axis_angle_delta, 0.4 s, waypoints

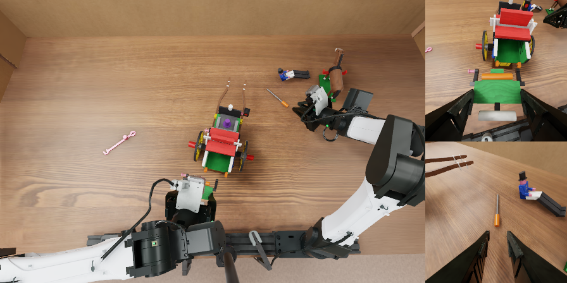R 433 -271 42, 60 57 -55, 68 -73 -2, 31. L 134 69 142, 65 -21 -73, -21 -97 9, 75. Camera 59 26 791, 32 0 -95, -2 -100 0

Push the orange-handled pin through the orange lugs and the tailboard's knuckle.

right position: 0.0 0.2 0.1; rotation: 0.64 -0.32 0.70 1.0; gripper: 3.1
left position: 0.3 -2.2 -4.6; rotation: -0.30 -0.25 0.92 4.1; gripper: 3.4
